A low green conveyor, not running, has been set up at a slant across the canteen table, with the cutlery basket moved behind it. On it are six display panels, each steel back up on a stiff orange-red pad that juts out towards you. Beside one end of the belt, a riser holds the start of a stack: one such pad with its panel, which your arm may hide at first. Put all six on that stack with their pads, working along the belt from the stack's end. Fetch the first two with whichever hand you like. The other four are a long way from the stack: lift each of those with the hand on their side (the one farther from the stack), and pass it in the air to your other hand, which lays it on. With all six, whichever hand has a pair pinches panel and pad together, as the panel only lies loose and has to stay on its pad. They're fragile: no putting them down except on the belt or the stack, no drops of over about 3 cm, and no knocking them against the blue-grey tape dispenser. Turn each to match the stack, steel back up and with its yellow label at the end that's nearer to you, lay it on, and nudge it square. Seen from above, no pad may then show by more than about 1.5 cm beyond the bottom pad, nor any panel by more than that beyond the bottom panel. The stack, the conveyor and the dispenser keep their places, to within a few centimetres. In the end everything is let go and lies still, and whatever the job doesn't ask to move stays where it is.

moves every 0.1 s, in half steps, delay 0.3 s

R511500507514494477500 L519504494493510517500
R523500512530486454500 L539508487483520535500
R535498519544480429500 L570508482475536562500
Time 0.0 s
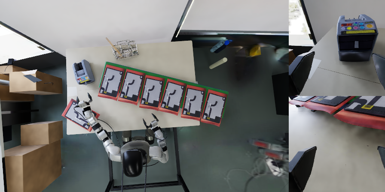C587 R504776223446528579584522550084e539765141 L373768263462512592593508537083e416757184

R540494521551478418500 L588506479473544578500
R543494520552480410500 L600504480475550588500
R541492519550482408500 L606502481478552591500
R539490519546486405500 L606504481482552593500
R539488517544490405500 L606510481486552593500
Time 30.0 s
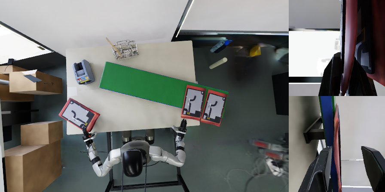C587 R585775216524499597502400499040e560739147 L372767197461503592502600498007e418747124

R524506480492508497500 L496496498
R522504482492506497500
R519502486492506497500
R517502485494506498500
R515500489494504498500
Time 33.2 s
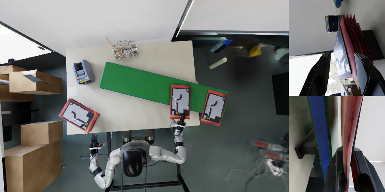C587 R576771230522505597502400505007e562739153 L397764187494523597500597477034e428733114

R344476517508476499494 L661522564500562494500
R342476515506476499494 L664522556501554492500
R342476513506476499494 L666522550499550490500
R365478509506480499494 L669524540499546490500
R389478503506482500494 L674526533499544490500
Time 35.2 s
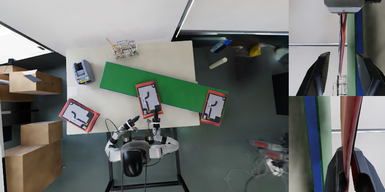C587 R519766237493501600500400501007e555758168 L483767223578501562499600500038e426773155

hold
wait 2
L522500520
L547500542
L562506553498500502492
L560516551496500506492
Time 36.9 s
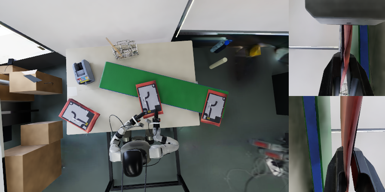C587 R519765237494501600500400501011e555757167 L496767232579501561500600499007e435775166

R564510429496520500500e513472413 L402474470502492496494
R600506432500530500500e512454401 L383458464504484494494
R636504453502540500500 L367448457506478495494
R649506470500544502500 L365440455506474495494
R660510479500548502500 L361438454508472497494e436418400
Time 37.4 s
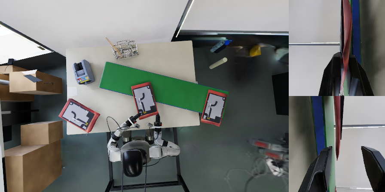C587 R526768227500503600500400503040e557754158 L484770228576506564496600496007e429773159

R666514478498550502500 L361440456510472497494e446404405
R669516474498550502500 L359444458510472499494
R671518470496550502500 L355444462510472499494
R671520466496552504500 L353448464510472501494
R674522464494552503500 L348454465510472501494
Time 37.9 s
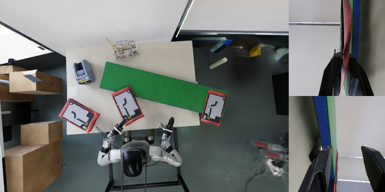C587 R559770220532504595502400503040e558745144 L454764216561507579498600493007e416758137

R674522462494554503500 L346460465508472503494
R674520460494552503500 L345466463506472502494
R648518460494546503500 L343468463506470502494e496472496
R622516462494538503500 L340470465506468502494e489482507
R574508474496524502500 L336476466504468502494
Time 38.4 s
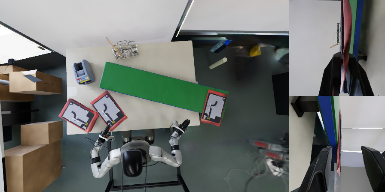C587 R593774216563506577505400504040e557746144 L423759205544507590499600493007e415741124

R542502481496514500500 L336480468502468502494
R519498486498506500500 L347492481502468504494
R513498489 L360500490502470504494
R513496489 L383508502502474502494
R515498487498506500500 L401518506498478502494
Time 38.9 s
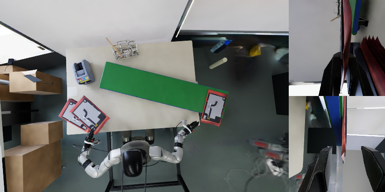C587 R611777212576509565508400504040e558748149 L391757198524507597500600492007e411738128

R511498491 L436510501498484502494
R506500495 L464502493498490502494
R502500498 L485492493
R502500498 L488482501
L488480501504498504494
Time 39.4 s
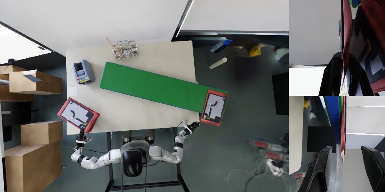C587 R612776211577509564508400504040e558748148 L373762198510508599501600492007e404740140

L490478501504498504494
L492480503506498502494
L494486503
L496492502
L498494500
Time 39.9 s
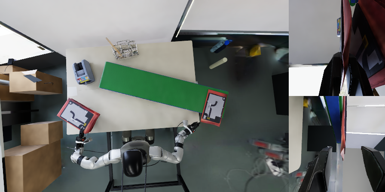C587 R612776211577509563508400505040e558748148 L372762198510509599501600491007e404739141

L498496500
hold
hold
L502504500
L502504500
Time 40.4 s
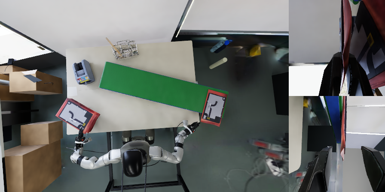C587 R612776211577509563508400505040e558748148 L371760198509507599501600493007e404739141

hold
hold
hold
R519502516 L500510498496500502494
R540502529 L500520498
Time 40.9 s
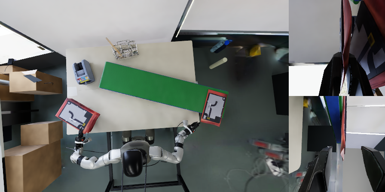C587 R612776211577509563508400505040e558748149 L371760198509507599501600493007e404739141

R557504543 L500524496492500501508
R563508543 L500526494492500499500
R559510539494500498491 L498518496484498501516
R554510531492498497491 L500512500476498500516
R533508513492498499464 L501502492472500502521
R514502499492498499469 L500498482470500501513
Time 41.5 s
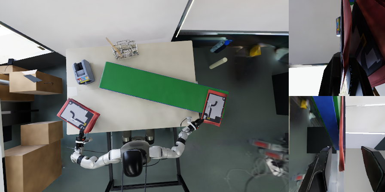C587 R622776219577508563509400502038e559751159 L371763197509511599500599489010e404739141

R500496498494498498483 L496500452480502502507
R496500504496498502494 L494498427492502499500e501468492
R477484510500496498494 L502504408e503472488
R459464513505494492494 L510510401494504498500
R407466528509486493494 L561502439504516496500
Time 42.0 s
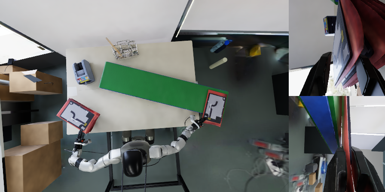C587 R628775221577508563506400504007e559751167 L371762193509527596497596473033e404734138

R366474543510482495494 L607500473508526497500
R337480551512478497494 L644488510518530496500
R332484546510478497494 L653480539524532498500
R342484537508480495494 L654488549520526498506
R353484532507480493495 L654496553516520497506
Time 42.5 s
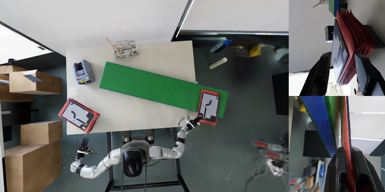C587 R612774224573507568505400505007e560749158 L382763179519524595498597476033e409730129

R363484529507482493495 L651508561514508495500
R365482527507482493495 L647516566513502493500
R368482523507482493495 L640524574509492493500
R368482519507482493495 L636532580504486494500
R378488516507484493495 L615536570500484496500
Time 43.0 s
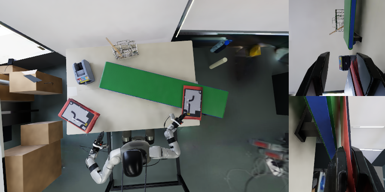C587 R580774230564507577505400504007e556755157 L414761192534506594497600494039e422738118

R388496515506484495495 L595532558500486498500
R425508510506488495495 L560526529496494500500
R453522506504492498495 L535514511
R475516506504494498495 L520506500
R481508506502494502495 L516502499
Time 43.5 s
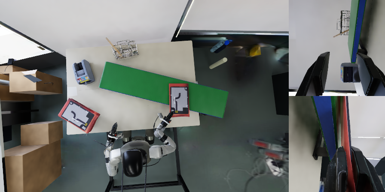C587 R556775234556506583503400505007e551763164 L437766208524498597500600502039e436757120

R483502507502494502535 L514500499
R483500507502494504535 L512500499
R486496505504496502525 L510500499
R486496505504496502506 L506502499
R488494505 L504502498
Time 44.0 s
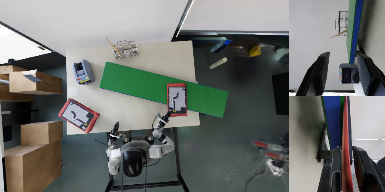C587 R553777234555504584501400504025e548765165 L439767208524500597499600500039e438758120

R492494503
R496496502
R506498480500502500500
R513500459
R561500447498506500500
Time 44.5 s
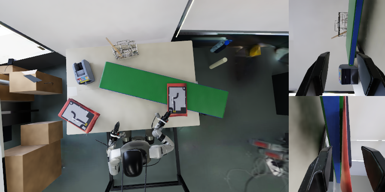C587 R552777235553504585502400503040e548765164 L440767208524500597500600500039e439758120

R602496450500508502500
R628492462502502502500
R633496471501496506500
R614494485502482504500
R593494496504470504500
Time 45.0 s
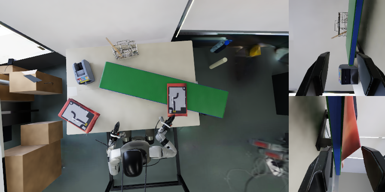C587 R563778225556505583501400505040e552759154 L440767208524500597500600500039e439758120

R555494511504454504500
R531494517504442504500
R502494524504432502500
R486496525504428500500
R480502520500434500500 Le510504501
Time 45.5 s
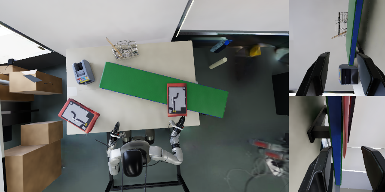C587 R581777223535505593502400505040e559745149 L440767208524500597500600500039e439758120

R485508511496444500500 Le512504501
R500510496492470499500
R513512485490492499500
R517506483494504500500
R519496494
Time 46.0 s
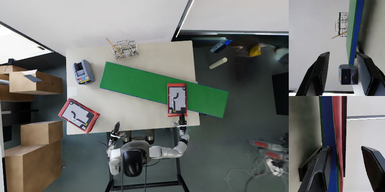C587 R574776231484499599501400499040e561747161 L441767208524500597501600500039e440759120

R518494496
R518494498500506498500
R514494499
R510494499
R506496500
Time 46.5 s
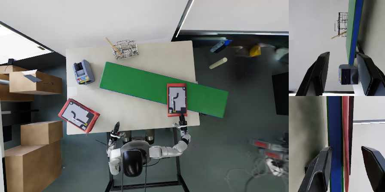C587 R574778229481503598501400503040e561747163 L440767208524500597500600500039e440759121

hold
hold
hold
R508498521500504498490
R515498541500508498490
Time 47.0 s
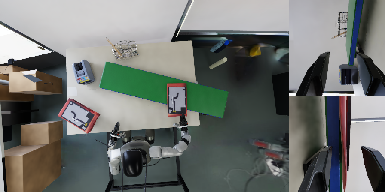C587 R576777229483503598501400503040e561747163 L440767208524500597500600500039e440759121

R511500533500506500464
R505508510498504502469
R500506498498500502484
R498500500500500500494
R484478501502498500494
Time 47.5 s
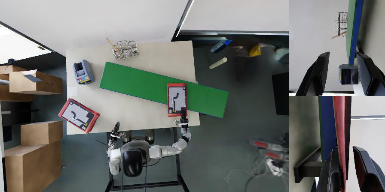C587 R577776234486503599500400503012e561748166 L440767208524500597500600500039e440759121

R468458501504494500494
R419452509506486502494
R374458518510478505494
R342464519512472505494
R334466520514472503494
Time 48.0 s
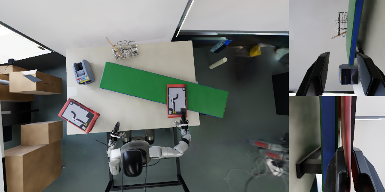C587 R575775232485506599498400506007e562744162 L440767208524500597500600500039e440759121

R332470518512472503494
R330476514510472501494
R329480510506472500494
R327480508506470500494
R327478506506470500494
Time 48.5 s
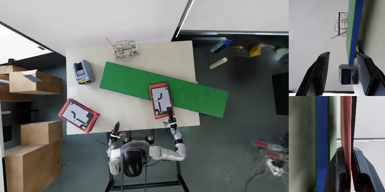C587 R544771235467504594500400504007e562741158 L440767208524500597500600500039e440759121

R327480504506472502494e463584533
R327480502506472502494e448590544
R327478502508472501494
R327474502508472499494
R327474502508474501494
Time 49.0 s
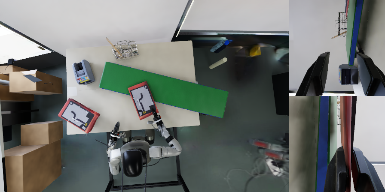C587 R508770238450504587500400505007e557753163 L440767208524500597500600500039e440759121

R354476500508478501494
R378478498508480499494
R428480496508488501494
R462474495510492503494
R484470495512496505494
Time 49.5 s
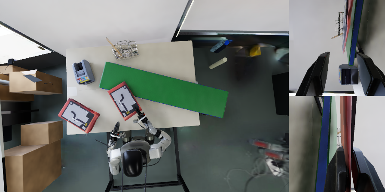C587 R474769240436505577499400506007e542768176 L440767208524500597500600500039e440759121

R484466495513496507494
R484464495513496507494
R484462495513496507494
R486466495509496507494
R490478495506496504494
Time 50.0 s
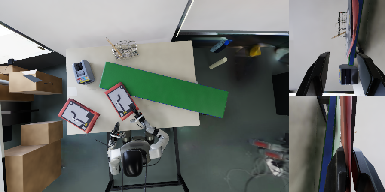C587 R469770240434507575496400507007e538770179 L440767208524500597500600500039e440759121

R496490498
R498496498
hold
hold
hold
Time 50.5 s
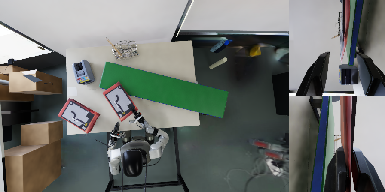C587 R468766239433502574499400502007e537770180 L440767208524500597500600500039e440759121

hold
L509498535
L518498570
L525502586500498500491
L525512580494498500491
L516512548494500500464
L508510519496500500469
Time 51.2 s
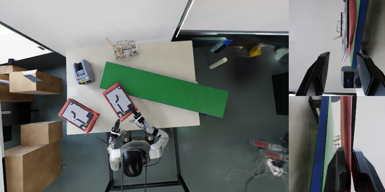C587 R468766239433502574499400502007e537770180 L442765216524498597500600502037e440765127

L506506502498502500483
L504498502500502502494
L504498502500500502494
L504498500500500500494
R500502500500500500534
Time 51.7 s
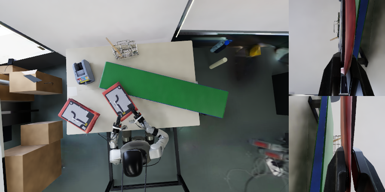C587 R468766239433502574499400502007e537770180 L444767224523501597500600499007e440771135

R502500498500500500534
R522504480500500500525 L475492482
R541504463498502500506 L445484463506498499494
R576504450 L407468438506488499494
R597496450 L382452428508478499494
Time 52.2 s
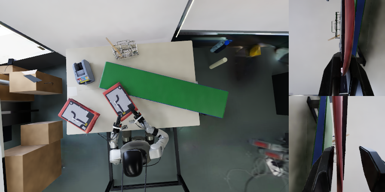C587 R468765239432500574500400501037e539769179 L444768224523504597499600496007e440770134

R597496464 L366438421508472499494
R580490479 L360432422510470501494
R547492492 L351436429510468501494
R522498498 L343444435510468501494
R506502500 L334456446508468501494
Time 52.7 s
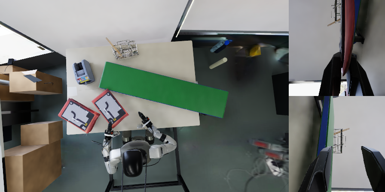C587 R485766230433501574498400500040e552761168 L424765208512506599500600494007e433757122

R506508499 L327464453508468503494
R506510499 L338478472506472502494
R506510499 L349488485506474504494
R504508500 L371496501506478504494
R504506500 L383502508506478504494
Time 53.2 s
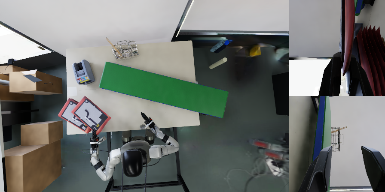C587 R489764229433499574500400499040e555757166 L393759196492505600502600495007e425746118

R502504500 L423498504506484502494
R502504500 L456492494504490502494
L481484490504494504494
L486478495506496504494
L484476497506496504494
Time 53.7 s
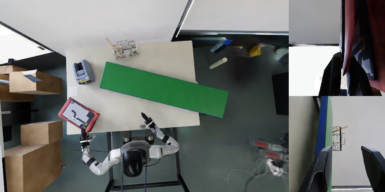C587 R490765229433500574500400501040e556757166 L373763197481505598503600496007e415747126

L484476497506496504494
L484478497506496504494
L490482497506498502494
L494490500
L500496500
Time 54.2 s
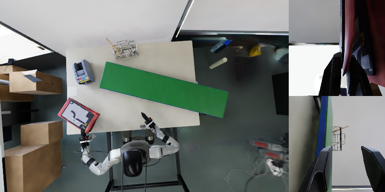C587 R490765229433500574500400501040e556757166 L372762197480504598502600496007e415746126

hold
hold
hold
L498508500498498500494
L496516498496498500494
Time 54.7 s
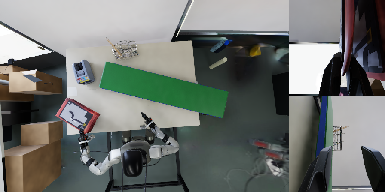C587 R490765229433500574500400501040e556757166 L371760197479502598501600498007e415746127

L494524498494498500494
L494532496492498499494
L496524498484498497514
L500510502478500496513
L502500504466500493522
L500494504461500491513
L506496474467500491510
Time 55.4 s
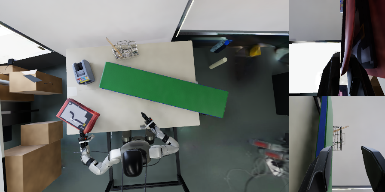C587 R490765229433500574500400501040e556757166 L370763196478507597502600494013e415745127

L512496447479500492500
L517502421488498497500
L519502411
L519490421500500500507
L515480435502502502507
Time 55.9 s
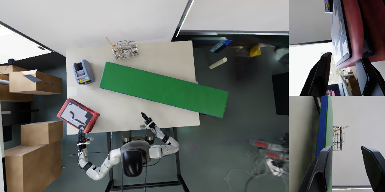C587 R490765229433500574500400501040e556757166 L371760191479528594507596473033e415737123

L507486460
L500500476
L497512486492498497500
L495516486492496497500
L497516488492496497500
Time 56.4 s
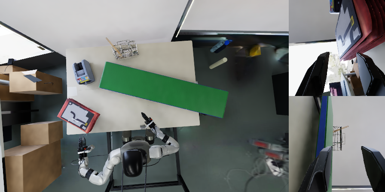C587 R490765229433500574500400501040e556757166 L374755179480523595505597478039e421734117

L497514490492496497500
L497514490492496497500
L499510494
L500506498
hold
